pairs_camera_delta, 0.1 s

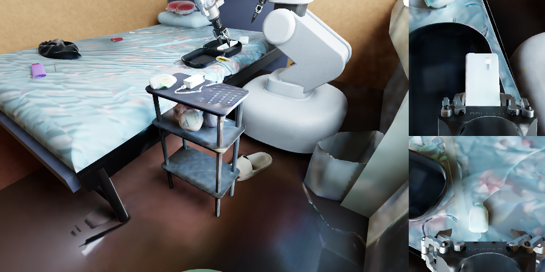R 328 -796 1445, -39 68 63, 20 -60 77, 103. L 133 -564 1295, 43 57 70, 63 37 -68, 62. Camera 407, -2 -79 -61

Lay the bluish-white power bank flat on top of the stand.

R: position x=+0 y=+0 z=+0 rotation rx=+0.0 ry=+0.0 rz=-0.1 grip=+1 | L: position x=-1 y=-40 z=-25 rotation rx=+0.7 ry=+0.2 rz=+0.0 grip=-9
